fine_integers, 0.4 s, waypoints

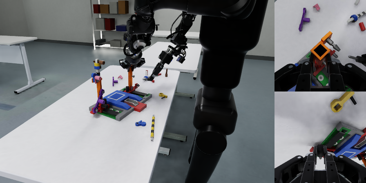R 350 -121 86, 46 35 -82, -33 92 21, 16. L 448 -42 149, 40 -57 -72, -81 -58 1, 22. Camera 28 912 470, 34 -85 -40, -93 -37 0
34974,-12052,8582,-3623,25528,4066,1623,44792,-4192,14946,23364,-11991,9350,2248

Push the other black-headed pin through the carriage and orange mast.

36468,-5280,6110,2730,25188,5834,0,44800,-4195,14951,23360,-11992,9358,0
